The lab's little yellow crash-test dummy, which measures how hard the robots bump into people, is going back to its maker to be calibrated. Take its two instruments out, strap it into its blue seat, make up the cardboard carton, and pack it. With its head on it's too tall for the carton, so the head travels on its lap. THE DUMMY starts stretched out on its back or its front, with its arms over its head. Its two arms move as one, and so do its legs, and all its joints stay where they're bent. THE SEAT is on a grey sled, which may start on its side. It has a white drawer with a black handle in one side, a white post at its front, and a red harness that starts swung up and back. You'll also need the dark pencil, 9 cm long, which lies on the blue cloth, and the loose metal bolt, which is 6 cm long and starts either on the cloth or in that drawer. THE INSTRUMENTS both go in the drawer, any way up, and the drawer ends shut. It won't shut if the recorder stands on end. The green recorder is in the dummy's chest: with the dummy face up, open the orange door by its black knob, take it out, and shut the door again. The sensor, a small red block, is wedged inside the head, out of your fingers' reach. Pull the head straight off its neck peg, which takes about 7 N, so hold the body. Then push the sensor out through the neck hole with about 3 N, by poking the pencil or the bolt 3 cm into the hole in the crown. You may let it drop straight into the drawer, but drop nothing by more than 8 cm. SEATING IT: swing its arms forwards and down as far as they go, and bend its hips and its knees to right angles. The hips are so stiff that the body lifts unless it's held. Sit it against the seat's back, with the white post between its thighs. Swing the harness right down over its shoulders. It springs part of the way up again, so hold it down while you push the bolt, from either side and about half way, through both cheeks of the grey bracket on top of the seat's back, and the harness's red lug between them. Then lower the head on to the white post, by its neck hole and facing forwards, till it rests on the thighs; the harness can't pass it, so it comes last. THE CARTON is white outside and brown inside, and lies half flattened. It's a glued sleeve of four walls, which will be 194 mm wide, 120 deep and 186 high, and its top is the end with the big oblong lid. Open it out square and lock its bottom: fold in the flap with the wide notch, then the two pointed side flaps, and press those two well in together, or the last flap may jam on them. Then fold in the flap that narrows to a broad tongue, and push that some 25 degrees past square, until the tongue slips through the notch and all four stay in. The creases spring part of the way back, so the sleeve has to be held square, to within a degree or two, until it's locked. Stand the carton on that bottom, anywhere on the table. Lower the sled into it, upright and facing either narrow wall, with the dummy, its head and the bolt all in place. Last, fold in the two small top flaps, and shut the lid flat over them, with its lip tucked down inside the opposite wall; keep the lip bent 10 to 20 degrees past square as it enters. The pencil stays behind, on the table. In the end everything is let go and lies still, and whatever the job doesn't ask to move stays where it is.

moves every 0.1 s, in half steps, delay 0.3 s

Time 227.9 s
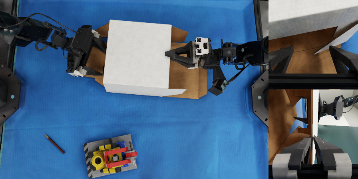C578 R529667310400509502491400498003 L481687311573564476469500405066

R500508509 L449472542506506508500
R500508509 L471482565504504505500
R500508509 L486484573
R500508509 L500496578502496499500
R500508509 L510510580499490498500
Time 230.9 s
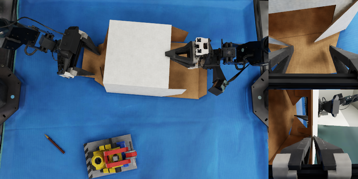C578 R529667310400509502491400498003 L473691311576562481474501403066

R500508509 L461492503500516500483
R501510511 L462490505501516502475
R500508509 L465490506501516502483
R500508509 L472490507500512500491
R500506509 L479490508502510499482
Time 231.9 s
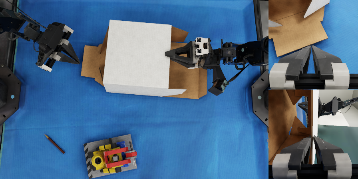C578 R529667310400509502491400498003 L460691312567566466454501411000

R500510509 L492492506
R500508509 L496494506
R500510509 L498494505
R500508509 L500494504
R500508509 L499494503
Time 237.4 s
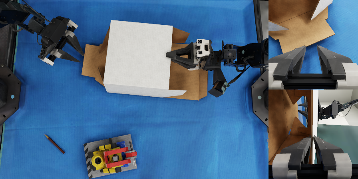C578 R530667309400508503492400498003 L463689315567565463451502413025

R499506503 L531488490500476500514
R498506501 L543502488497476499513
R499506503 L552516488496476497507
R499506503 L557522488496482497505
R498506501 L558524487496486497500
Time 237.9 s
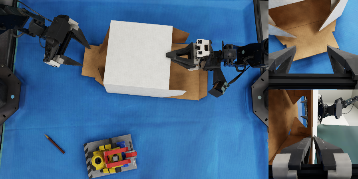C578 R530667309400508503492400498003 L469685315573564475467502406060

R499506503 L563516492497492495500
R499506503 L566510495499496494500
R499504507 L567506501499496494500
R499504507 L567506505500494496500
R500506509 L545506510
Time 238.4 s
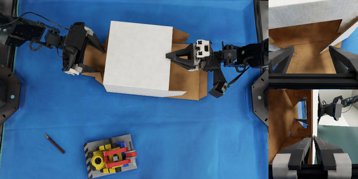C578 R530667309400508502492400498003 L482688311577560479474501404064

R500506509 L520506515
R500504509 L476502518
R498504510 L442498522500496504500
R500504509 L431498522501496506500
R500506509 L424494521503498505500
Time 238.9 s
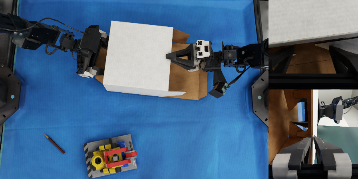C578 R530667308400508502492400498003 L491688310579557479474501403064

R498504510 L418492510501502506500
R500504509 L426492507
R500504509 L438496505500508504487
R499504507 L447498501502514504487
R500504509 L448500498501516506476
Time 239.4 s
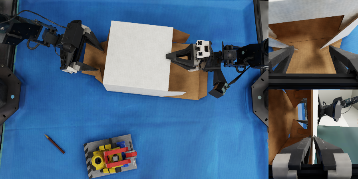C578 R530667308400508502492400498003 L475687314577561481475502403064

R500504509 L448502498501514506483
R499504507 L445506500501518506476
R500506509 L443512501501518506484
R500506509 L456512501500512504491
R500506509 L474520497499508503487
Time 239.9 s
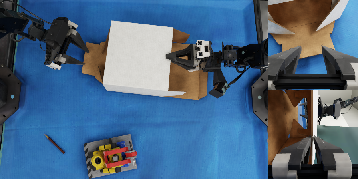C578 R530667308400508502492400498003 L466687314573563474465502406033

R499504507 L487530491499506503488
R500504509 L491532491497504504493
R500504509 L493524495
R500506509 L494520496499502503491
R500506509 L494520496498502501491
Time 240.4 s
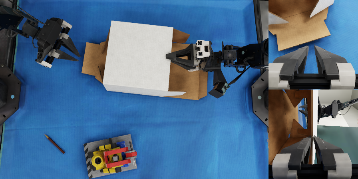C578 R530667308400508502492400498003 L460690315570565469458502409009

R500502509 L496520497
R500504509 L496522497
R500504509 L497522499499502503500
R499504507 L496516500
R500504509 L496510500
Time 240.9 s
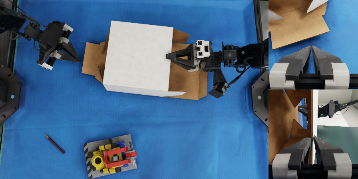C578 R530667308400508502492400498003 L460694314569564468457501410000

R499506507 L497506499
R500506509 L496504500
R498504510 L496504497
R500506509 L497504499
R499506507
R499504507
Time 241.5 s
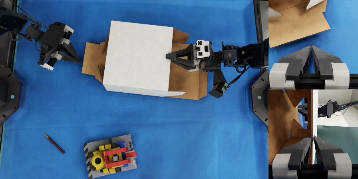C578 R530667308400508502492400498003 L460696314568565467456501410000

R499506507
R500504509
R501506515 L507498505496490487500
R501506520 L516498510490480476500
R500508518 L510498506489482481500
R502510517 L509500500489484486500
R502508517 L514498498491488486500
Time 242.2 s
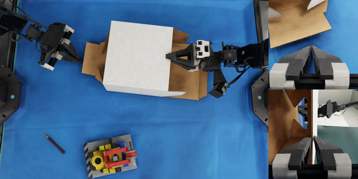C578 R530667308400508501492400498003 L461696315572562468458503409000

R502508517 L513498494492490488500
R502508517 L514498491495494494500
R502508519 L516498488
R502508519 L515498484
R500508518 L512492483
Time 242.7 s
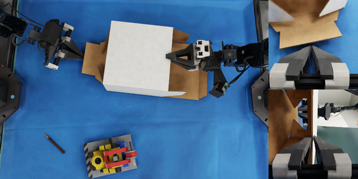C578 R530667308400508501492400498003 L465695318582551474468503405000

R502508519501506497499 L510486489
R502508519501506497499 L512480492
R500508518 L514476491
R500506518 L515476490
R502508517 L518474491
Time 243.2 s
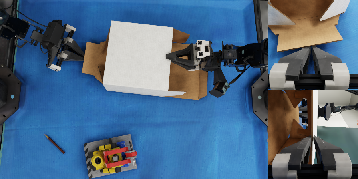C578 R530667308400508500492400498003 L467694316582551474469501405000

R502506517 L519476493
R502508517 L518478491
R499508516 L518478491
R499508516 L522476491
R499508516 L527472491
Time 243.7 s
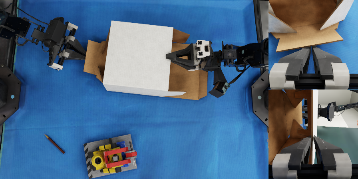C578 R530667309400508501492400498003 L469691316582551474469500405000

R501506515 L526474490
R501508515 L520480490
R501506515 L520484490
R502508513 L521484492
R500508513 L522482491
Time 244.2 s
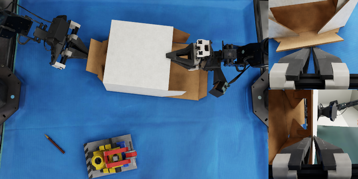C578 R530667309400508501492400498003 L472688315582551474469501405000

R500508513 L523482493
R501508515 L518484496
R500508513 L513488494
R501506515 L509488496
R500508513 L509488496
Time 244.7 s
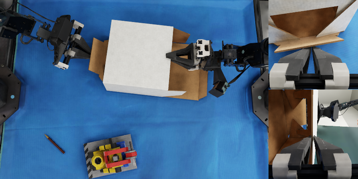C578 R530667309400508501492400498003 L475686315581551473469501405000

R500508513 L509488496
R499508516 L509488496
R501506515 L507492497
R501508515 L504496498
R500508513
R500508513
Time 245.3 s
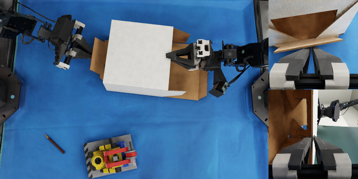C578 R530667309400508501492400498003 L476685314582551473468501405000

R502508517 L514492498
R501508520 L524486495
R500506518 L538488495
R502508517 L544492494
R502508517 L550498494
R502508517 L550504494
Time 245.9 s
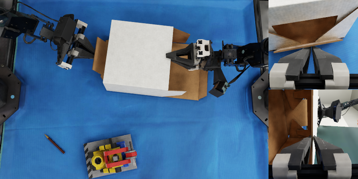C578 R530667309400508501492400498003 L479684314582550473468501405000

R502508517 L547508495
R500508518 L540510496
R500508518 L540510496
R500508518 L542508495
R500508518 L530506497
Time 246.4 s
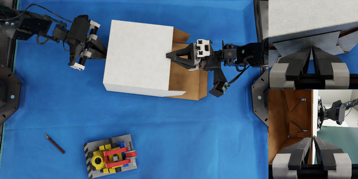C578 R530667309400508501492400498003 L489683313582550473468502405000

R502508517 L515506499
R500508518 L484488508
R500508518 L462472514
R500508518 L450464520
R501508515 L459478520
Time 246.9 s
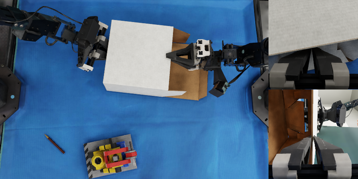C578 R530667309400508501492400498003 L493683312582550472467501405000

R500508518 L464482517
R500508518 L464486513
R500508518 L463488516
R500508518 L466492517
R500508518 L470494512
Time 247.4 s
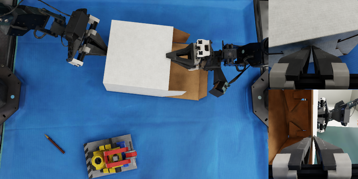C578 R530667309400508501492400498003 L486675314582550472466502406000

R500508518 L472498511
R502510517 L474500510
R500508518 L475502512497496504500
R500508518 L475502512497496504500
R499508516 L478502510
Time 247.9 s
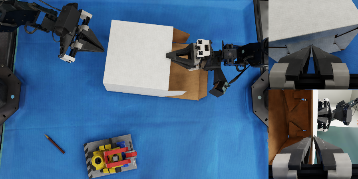C578 R530667309400508501492400498003 L482672316582550472466503406000

R500508518 L484506508
R500506518 L487508506
R500508518 L487512506498496505500
R500508518 L489510505497496504500
R500508518 L490510507
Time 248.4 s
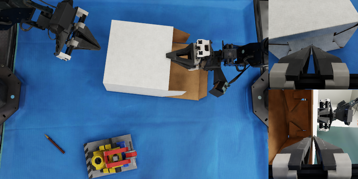C578 R530667309400508501492400498003 L480671316582550472466503406000

R500508518 L493508508
R500508518 L496506506
R500508518 L498506501
R500508518 L497506499
R502510517 L497504499
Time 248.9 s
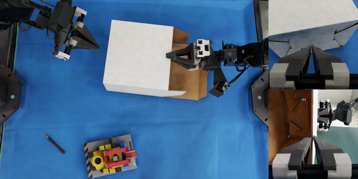C578 R530667309400508501492400498003 L479671317582550473468502405000

R500508518
R502510517
R500508518
R502510517
R500508518
R500508518
R502480517501506497499 L478480509
R500450518503506496499 L453460518501498497500
R497440521511510495499 L470434512506490488500
R494442525519514493499 L499422498507484481500
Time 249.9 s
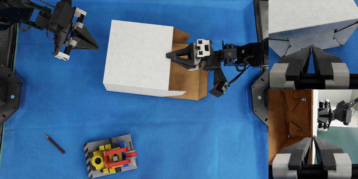C578 R530667309400508501492400498003 L478672317582551473468501405000

R492450524519516493499 L519424484507484481500
R492452524522516491499 L522424476506484480500
R490450525525516492499 L521420474504484476500
R488450526525514492499 L518420473501484475500
R486450527524514490499 L513420472497482475500
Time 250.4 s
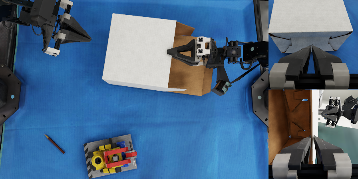C578 R530660310402519508480403488003 L476657318589542484480507402000

R486450527525512488499 L508418470494482474500
R485450525523510489499 L503424470494484474500
R487452524524508486499 L496424469491486473500
R486454522525508483499 L491424467487486473500
R487456520522508485499 L488434470488488475500
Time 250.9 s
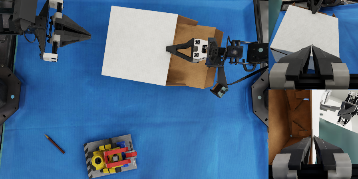C578 R528654310406529516467410470003 L478640313597524497495508400000

R485452516523504482499 L494462478493494486500
R485452516524502477499 L500484491497498495500
R486448513527502474499 L503496496
R487448511526500472498 L503498496
R487450506522500472498 L503498496
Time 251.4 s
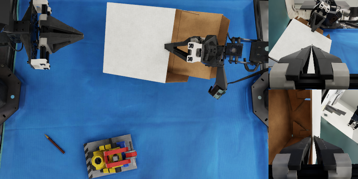C578 R526649310412542522453425453003 L476628308599509504504501400000

R488450508524498471498 L505500496
R488452508526496467498 L503500496
R489448505524494466498 L503498496
R487452500519492466499 L502498499
R485456496516492468499 L502496499
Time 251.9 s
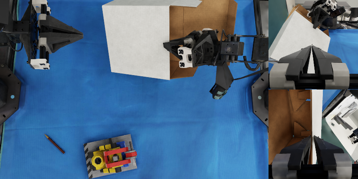C578 R525643308425560527439451438003 L476628308599509504504501400000

R483460493513490467499
R483462488510488466499
R483466484507488463499
R482468482505486464499
R481474478503484465499
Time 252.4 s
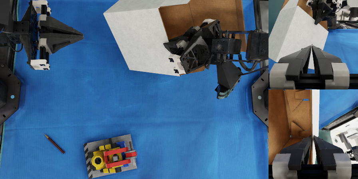C578 R524639306443577529435480427003 L476628308599509504503501400000

R480478476499484465499
R477482471497484466499
R474484468495482467499
R472490465493480468499
R469494464491480469499
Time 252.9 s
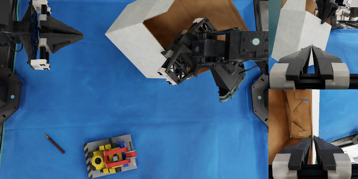C578 R522638299467591525442501418003 L476628308600509504503501400000

R465500464491480469499
R461504461490476469499
R457510461488476470499
R453516463484476472499
R452520470487478477499
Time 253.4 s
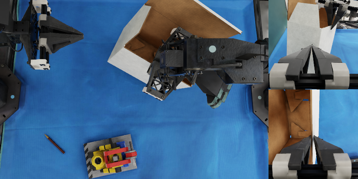C578 R516642290491598516459511409003 L476628308600509504503501400000

R458518478488482484499
R464512486490486489499
R471502490490490494499
R477496498493494499499
R482494504496498500499
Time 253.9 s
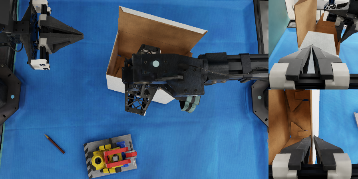C578 R509650283509599509476510403003 L476628308600509504503501400000

R484494508
R486498511496502500499
R487498511
R486504513496502500499
R487508515496502500499
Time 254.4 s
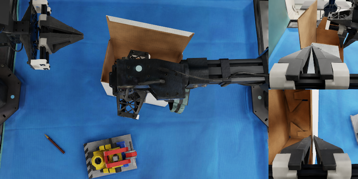C578 R506653281514599506480509402003 L476628308600509504503501400000

R487512515
R488510512
R489510514
R491510513
R491510513
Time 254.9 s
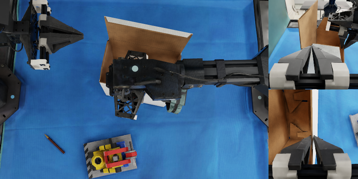C578 R505653280515599506480509402003 L476628308600509504503501400000

R490510516
R490510516
R492510515
R492508515
R490508516
R491510513
R492510515
R491508513
R492510515
R494508510497500499499 L530504499
R496502502500500500499 L561506497500496500500
R496506502 L556506495
R495504504 L559506494498496501500
R495504507 L567504501500492500500
R495504507 L556502497
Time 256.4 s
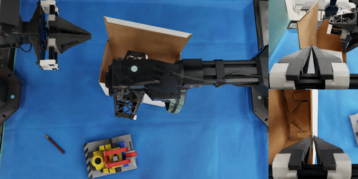C578 R505653280515599506480509402002 L483629306599509503503501400000

R496504506 L548500512
R496506506 L547494537499496498500
R495504507 L539494563
R496502506 L526494581
R496504506 L512494565
